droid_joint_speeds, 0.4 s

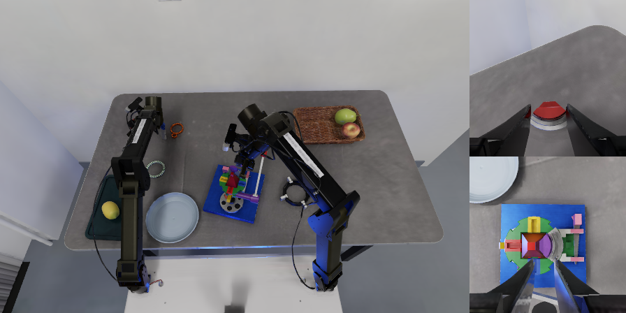R joints 36 107 122 -83 -13 -36, 316 -34 262, 13 40 -91, 96 -28 1, 17. L joints -1 149 138 -39 -48 -42, 620 414 110, 43 73 -53, 86 -52 -2, 30. Camera -121 -34 986, 53 2 -85, -1 -100 -3

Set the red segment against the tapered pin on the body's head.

[-0.16, -0.40, -0.73, 0.53, -0.30, -0.03, 0.46, -0.17, -0.24, -0.19, -0.11, 0.07, 0.01, 1.00]
